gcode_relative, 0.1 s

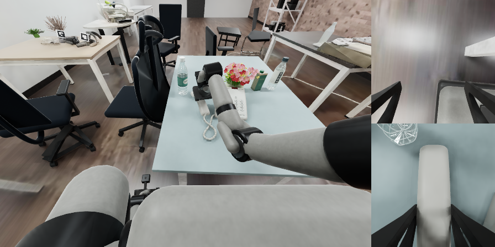R 667 -21 53, 52 13 -85, 25 -97 0, 45. L 303 273 -368, 42 4 -91, 9 -100 0, 89. Base. Camera 63 58 478, 69 0 -72, 0 -100 0

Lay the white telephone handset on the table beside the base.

T1 G91 G1 X0.8 Y0.3 Z-0.2 A0.0 B-0.2 C0.1 S0.0
